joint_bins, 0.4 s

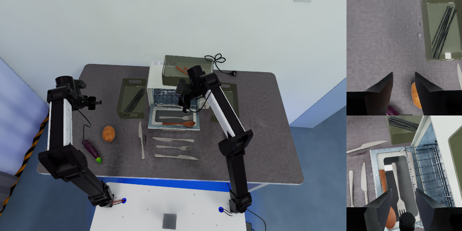R joints 27 131 143 -77 -21 -49, 436 -16 214, 18 51 -84, 98 -19 10, 36. L joints 20 98 96 -61 10 19, 398 418 205, 47 -1 -88, 0 -100 0, 34. Camera -90 8 939, 52 0 -85, 4 -100 2

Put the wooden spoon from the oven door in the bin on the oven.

137 136 116 123 136 114 107 128 128 128 128 128 128 103
